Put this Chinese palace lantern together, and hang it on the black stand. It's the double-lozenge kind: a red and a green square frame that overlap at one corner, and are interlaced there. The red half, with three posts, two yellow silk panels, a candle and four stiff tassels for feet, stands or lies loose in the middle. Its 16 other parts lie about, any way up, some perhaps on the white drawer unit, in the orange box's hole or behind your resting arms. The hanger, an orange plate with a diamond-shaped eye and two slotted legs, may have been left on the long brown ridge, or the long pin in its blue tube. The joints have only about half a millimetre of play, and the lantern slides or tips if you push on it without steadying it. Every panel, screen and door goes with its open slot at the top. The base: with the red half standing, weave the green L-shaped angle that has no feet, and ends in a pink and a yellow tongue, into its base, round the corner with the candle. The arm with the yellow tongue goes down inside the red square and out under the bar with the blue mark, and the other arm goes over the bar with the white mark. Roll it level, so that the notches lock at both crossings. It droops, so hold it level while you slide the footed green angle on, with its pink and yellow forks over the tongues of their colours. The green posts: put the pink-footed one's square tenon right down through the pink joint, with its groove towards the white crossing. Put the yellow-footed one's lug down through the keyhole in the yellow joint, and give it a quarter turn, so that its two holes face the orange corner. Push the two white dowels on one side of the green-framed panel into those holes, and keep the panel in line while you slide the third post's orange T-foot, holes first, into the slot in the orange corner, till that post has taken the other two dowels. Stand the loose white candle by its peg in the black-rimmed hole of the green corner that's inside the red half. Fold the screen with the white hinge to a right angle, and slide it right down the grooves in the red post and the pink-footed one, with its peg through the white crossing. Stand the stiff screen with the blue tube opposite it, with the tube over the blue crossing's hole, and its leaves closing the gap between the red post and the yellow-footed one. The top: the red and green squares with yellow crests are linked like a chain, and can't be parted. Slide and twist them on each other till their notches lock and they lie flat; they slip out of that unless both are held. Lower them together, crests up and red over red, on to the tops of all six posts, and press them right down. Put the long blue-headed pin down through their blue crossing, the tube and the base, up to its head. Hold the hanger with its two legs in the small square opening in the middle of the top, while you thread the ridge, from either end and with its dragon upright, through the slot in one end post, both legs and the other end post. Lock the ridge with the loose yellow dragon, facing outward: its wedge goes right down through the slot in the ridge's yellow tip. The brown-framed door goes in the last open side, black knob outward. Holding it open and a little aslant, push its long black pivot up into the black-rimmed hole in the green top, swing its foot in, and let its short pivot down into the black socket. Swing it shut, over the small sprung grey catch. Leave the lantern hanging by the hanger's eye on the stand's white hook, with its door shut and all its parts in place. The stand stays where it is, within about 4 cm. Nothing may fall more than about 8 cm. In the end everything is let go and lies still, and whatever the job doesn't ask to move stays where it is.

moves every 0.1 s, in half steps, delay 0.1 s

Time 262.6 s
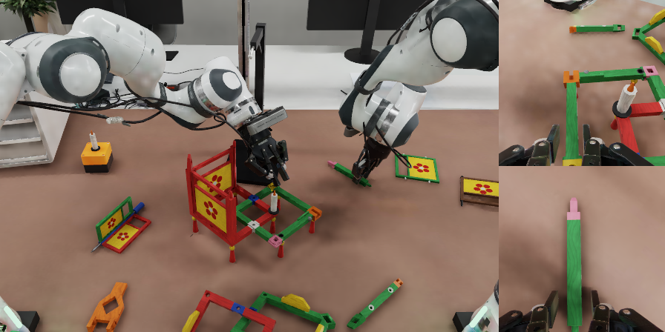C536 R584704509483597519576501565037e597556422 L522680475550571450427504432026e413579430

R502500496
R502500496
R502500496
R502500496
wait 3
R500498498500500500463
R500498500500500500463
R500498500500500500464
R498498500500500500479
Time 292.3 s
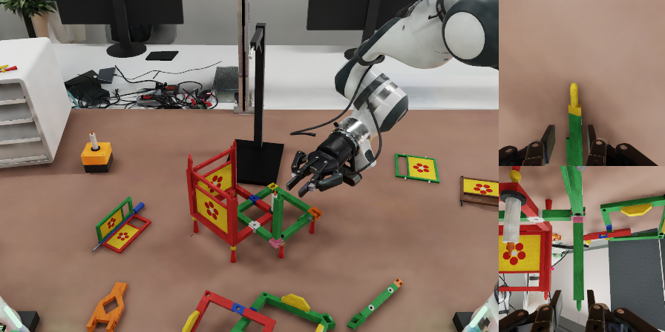C536 R525658439431526433569500428028e596550412 L309700436498600499561502579036e349538394

L500532506
L498526506
L498522504
L498518504
L498518504
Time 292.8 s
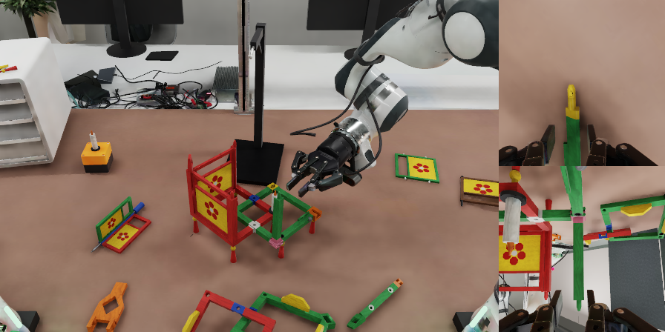C536 R525658439431526433569500428028e596550412 L309702436498600499561502579036e347539397

L498516502
L496514500
L496510498
L496504500
hold
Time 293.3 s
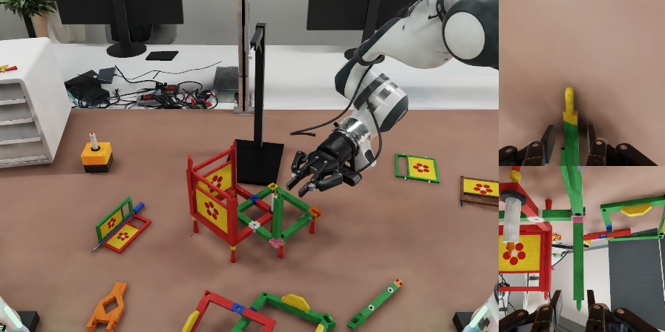C536 R525658439431526433569500428028e596550412 L309705437499600498561502580036e346540400

L500494500
L502494500
L502494500
L502494500
L502494500
L502494500
L502494500
L502494500
L502494498502500500464
L504494498502500500464
